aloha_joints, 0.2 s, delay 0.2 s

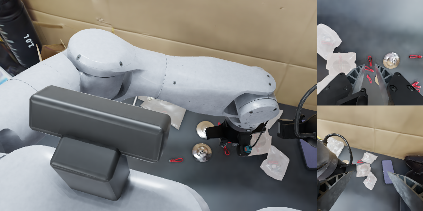R joints -42 12 18 -132 97 30 -19, 353 -288 200, 54 16 -83, 28 -96 0, 82. L joints 22 -102 13 -59 12 9 -72, 340 -160 39, 0 0 -100, -40 92 0, 25. Camera -33 -76 857, 46 13 -88, 27 -96 0
[0.390, -1.787, 0.224, -1.027, 0.216, 0.152, -1.260, 0.30, -0.737, 0.204, 0.308, -2.307, 1.689, 0.523, -0.328, 0.99]

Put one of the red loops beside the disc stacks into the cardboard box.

[0.410, -1.795, 0.236, -1.003, 0.222, 0.141, -1.242, 0.29, -0.737, 0.204, 0.308, -2.307, 1.689, 0.523, -0.328, 0.99]
